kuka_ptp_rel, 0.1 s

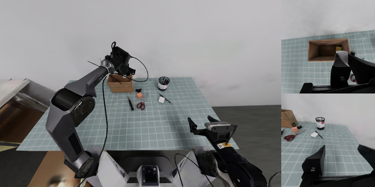R joints -2 1 1 8 25 -12, 175 -287 125, 93 1 -37, 5 -100 8, 100. L joints -25 114 -112 22 67 -26, 481 147 191, 49 13 -86, -2 -99 -16, 26. Camera 19 30 564, 61 1 -79, 0 -100 -2

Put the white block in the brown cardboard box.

L: PTP_REL {A1 0.35, A2 0.26, A3 -0.11, A4 -0.06, A5 -0.04, A6 0.42}
L: GRIP(0.0)
